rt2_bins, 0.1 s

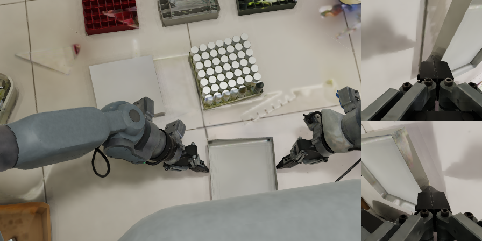R 201 -210 46, -19 63 -75, -26 -77 -58, 0. L 217 -41 44, -29 -58 -76, 12 -81 57, 0. Camera 103 37 1208, 20 -3 -98, -14 -99 0

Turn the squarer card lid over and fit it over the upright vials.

0 131 129 132 128 118 128 255 131 129 132 126 118 128 255
